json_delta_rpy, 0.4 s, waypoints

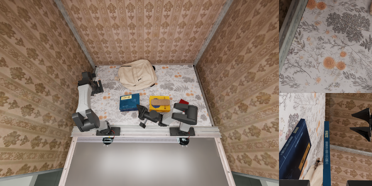R 189 53 113, 46 87 -18, -2 21 98, 11. L 274 390 167, 41 14 -90, 32 -95 0, 73. Camera -171 4 956, 50 4 -87, 1 -100 -4

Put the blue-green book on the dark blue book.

{"right": {"position": {"x": 0.5, "y": -0.7, "z": -8.2}, "rotation": {"roll": -1.8, "pitch": 0.4, "yaw": 0.1}, "grip": 0.00}, "left": {"rotation": {"roll": 0.1, "pitch": 0.0, "yaw": -0.1}, "grip": 0.98}}
